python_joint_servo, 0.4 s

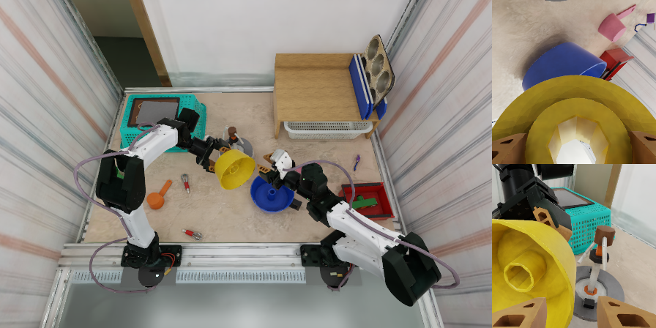R joints 35 55 20 27 -16 -9, 253 -75 205, 63 77 -14, 78 -61 12, 27. L joints -19 104 76 -50 58 -54, 297 54 144, -18 -83 -53, 57 -53 63, 56. Camera -168 -28 960, 48 1 -88, 0 -100 -1
right.servo_j([0.612, 0.957, 0.348, 0.470, -0.284, -0.161])
right.gripper.move(0.027)
left.servo_j([-0.329, 1.816, 1.321, -0.880, 1.006, -0.948])
left.gripper.move(0.056)

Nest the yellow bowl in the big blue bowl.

left.servo_j([-0.321, 1.820, 1.366, -0.948, 1.109, -0.983])
left.gripper.move(0.015)
